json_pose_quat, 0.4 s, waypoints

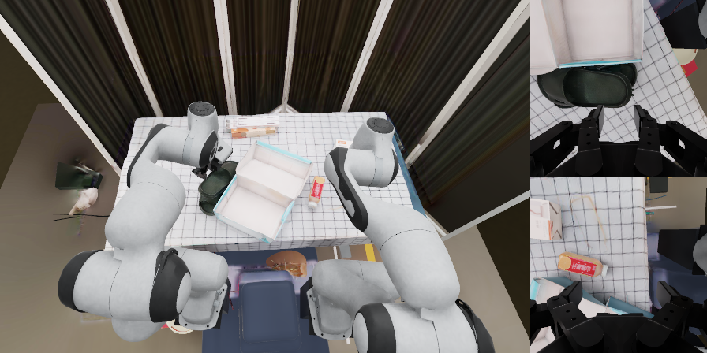R 326 -248 300, -2 2 -100, -100 -2 2, 85. L 361 252 277, -3 10 -99, -90 44 8, 36. Camera -158 24 1177, 50 1 -87, 6 -100 2
{"right": {"position": [0.326, -0.248, 0.300], "rotation": [0.001, 0.714, -0.700, -0.012], "gripper": 0.085}, "left": {"position": [0.361, 0.252, 0.277], "rotation": [0.014, -0.528, 0.847, 0.053], "gripper": 0.036}}

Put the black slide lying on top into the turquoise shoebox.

{"left": {"position": [0.388, 0.248, 0.252], "rotation": [0.019, -0.327, 0.940, 0.097]}}
